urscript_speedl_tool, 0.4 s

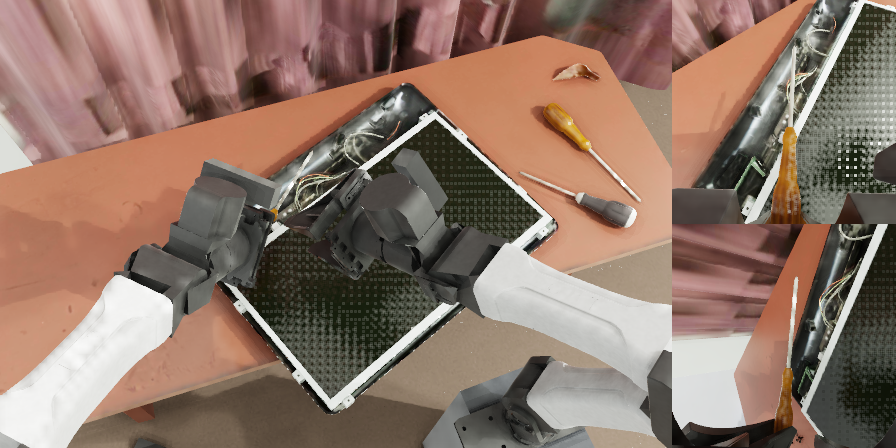R -41 810 378, -62 55 56, 50 83 -25, 55. L -123 859 370, 25 75 61, 92 2 -40, 20. Camera 973, 0 90 44, 100 0 0

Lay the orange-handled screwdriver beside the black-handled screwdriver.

speedl(in_tool([0.000, 0.000, 0.000, 0.00, 0.00, 0.00]), a=5) # right
rq_move(42) # right
speedl(in_tool([-0.002, -0.001, -0.001, 0.01, 0.00, -0.02]), a=5) # left
rq_move(255) # left
